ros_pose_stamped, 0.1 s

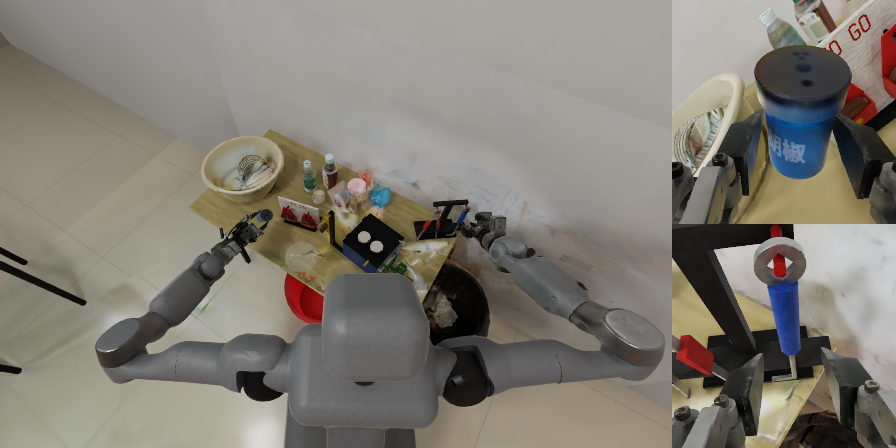R 558 -422 185, 72 8 -69, 11 -99 -1, 41. L 575 353 192, 85 -44 -28, -51 -60 -61, 46. Camera -101 48 1292, 51 2 -86, 2 -100 -1
right_pose: {position: {x: 0.5578, y: -0.4218, z: 0.1854}, orientation: {x: -0.918, y: -0.047, z: -0.394, w: 0.023}}
right_gripper: {position: 0.0412}
left_pose: {position: {x: 0.5751, y: 0.3526, z: 0.1923}, orientation: {x: -0.666, y: 0.442, z: -0.598, w: 0.065}}
left_gripper: {position: 0.0458}

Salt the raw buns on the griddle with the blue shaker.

right_pose: {position: {x: 0.5579, y: -0.4219, z: 0.1856}, orientation: {x: -0.918, y: -0.047, z: -0.394, w: 0.023}}
right_gripper: {position: 0.0418}
left_pose: {position: {x: 0.5833, y: 0.3745, z: 0.1755}, orientation: {x: -0.691, y: 0.408, z: -0.594, w: 0.044}}
left_gripper: {position: 0.0325}
